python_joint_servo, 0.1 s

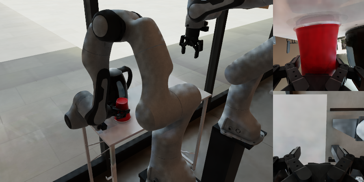R joints 0 -41 -1 -153 1 112 45, 331 -248 313, 0 2 -100, -100 1 0, 85. L joints 0 33 19 -135 -79 89 -49, 418 157 78, 8 -98 -20, 99 6 11, 74. Camera -414 709 739, 69 -53 -49, -61 -79 0
right.servo_j([0.002, -0.709, -0.011, -2.664, 0.017, 1.952, 0.778])
right.gripper.move(0.085)
left.servo_j([-0.004, 0.579, 0.339, -2.359, -1.375, 1.552, -0.861])
left.gripper.move(0.074)

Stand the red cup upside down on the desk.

left.gripper.move(0.085)
